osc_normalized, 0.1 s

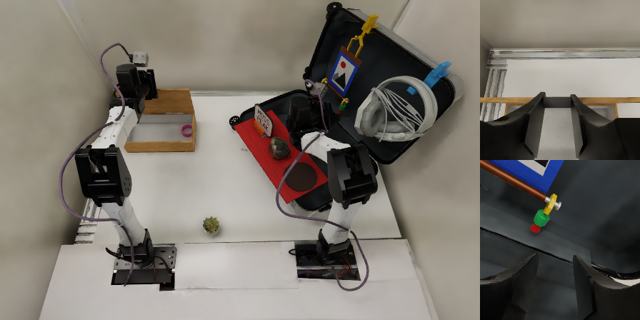R 452 -360 213, 52 -85 -6, -73 -48 49, 43. L 568 317 247, 93 1 -36, 1 -100 0, 30. Camera -180 5 950, 52 -2 -86, -2 -100 2

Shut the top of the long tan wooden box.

[0.000, 0.000, 0.000, 0.000, 0.000, 0.000, -0.01, -0.057, -0.001, -0.020, 0.001, 0.025, 0.001, 0.44]
